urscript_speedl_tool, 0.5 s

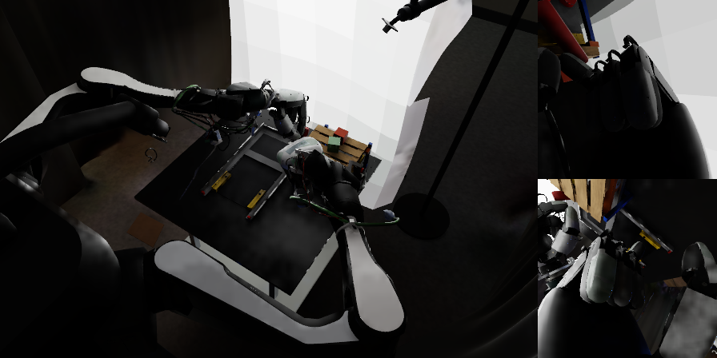R 69 766 605, -33 94 -9, 27 0 -96, 52, tips 35 109 72, 37 33 78, 23 74 6, 39 72 -7, 54 70 -19. L 82 795 822, 72 49 -49, 56 0 83, 0, tips 36 -86 70, 35 -60 71, 19 -74 13, 34 -73 -1, 49 -73 -14. Camera 899, 0 77 64, 100 0 0

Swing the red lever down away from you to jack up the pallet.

speedl(in_tool([0.000, 0.000, 0.000, 0.00, 0.00, 0.00]), a=5) # right
rq_move(104) # right
set_thumb([0.000, 0.000, 0.000]) # right
set_index([0.000, 0.000, 0.000]) # right
set_middle([0.000, 0.000, 0.000]) # right
set_ring([0.000, 0.000, 0.000]) # right
set_little([0.000, 0.000, 0.000]) # right
speedl(in_tool([0.006, 0.025, 0.002, 0.00, 0.00, 0.00]), a=5) # left
rq_move(255) # left
set_thumb([0.000, 0.000, 0.000]) # left
set_index([0.000, 0.000, 0.000]) # left
set_middle([0.000, 0.000, 0.000]) # left
set_ring([0.000, 0.000, 0.000]) # left
set_little([0.000, 0.000, 0.000]) # left
